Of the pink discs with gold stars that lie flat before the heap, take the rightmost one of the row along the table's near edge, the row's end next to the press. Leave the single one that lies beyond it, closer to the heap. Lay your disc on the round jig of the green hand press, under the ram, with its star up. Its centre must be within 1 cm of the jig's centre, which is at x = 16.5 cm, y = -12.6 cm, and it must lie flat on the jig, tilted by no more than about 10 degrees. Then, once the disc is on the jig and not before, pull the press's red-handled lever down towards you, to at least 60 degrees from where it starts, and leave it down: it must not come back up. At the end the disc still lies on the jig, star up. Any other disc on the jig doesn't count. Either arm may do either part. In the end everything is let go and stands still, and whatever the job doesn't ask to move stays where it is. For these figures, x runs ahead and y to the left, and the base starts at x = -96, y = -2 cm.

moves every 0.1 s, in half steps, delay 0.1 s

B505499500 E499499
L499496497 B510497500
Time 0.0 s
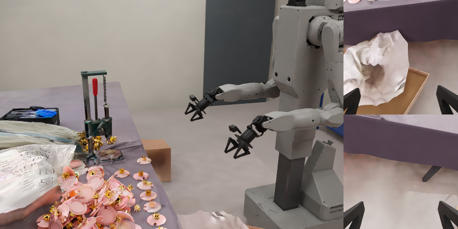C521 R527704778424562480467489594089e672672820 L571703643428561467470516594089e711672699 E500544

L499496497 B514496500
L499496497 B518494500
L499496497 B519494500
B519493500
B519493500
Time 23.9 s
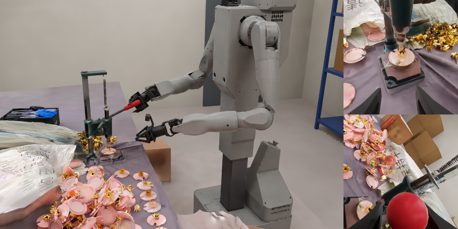C521 R447669713458511410443420517045e547662838 L454699687405532506506501600040e613668676 E500544

R515558507510498514500
R520538523508498507511
R522516541504500499511
R526500561503500499506
R525492563
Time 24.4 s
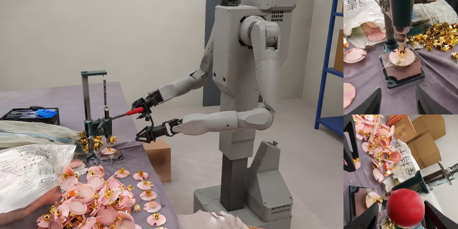C521 R451675718458512410448415513054e551662843 L454699687405532505506501600040e613668676 E500544

R523490556
R514496532
R514498526
R514494526
R516494527
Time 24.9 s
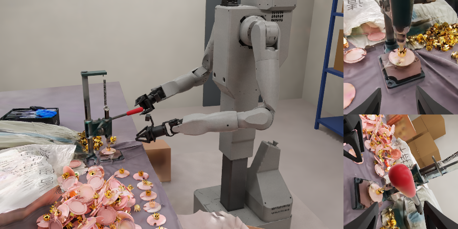C521 R455673727458512410449415513054e555659852 L454699687405532505506501600040e613668676 E500544

R510500527
R507500522
R509496518
R509494518
R509496518
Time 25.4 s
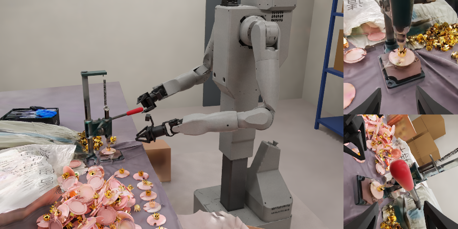C521 R457672731458513410448415512054e557658857 L454699687405532505506501600040e613668676 E500544

R507498517
R504500512
R503500505
hold
hold
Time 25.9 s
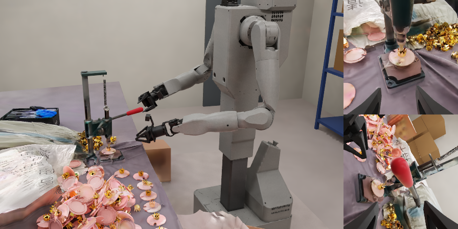C521 R457672733458513410448415512054e558657859 L454699687405532505506501600040e613668676 E500544

hold
hold
hold
hold
hold
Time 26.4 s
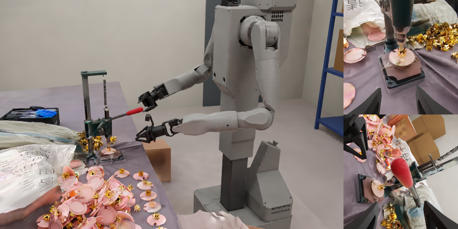C521 R458672733458513410448415512054e558657859 L454699687405532505506501600040e613668676 E500544

hold
hold
hold
hold
hold
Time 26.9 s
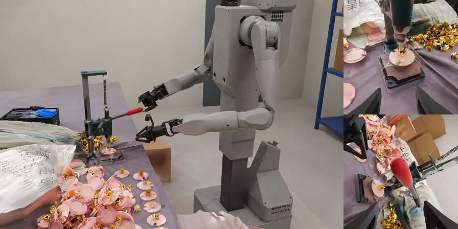C521 R458672733458513410448415512054e558657859 L454699687405532505506501600040e613668676 E500544

done
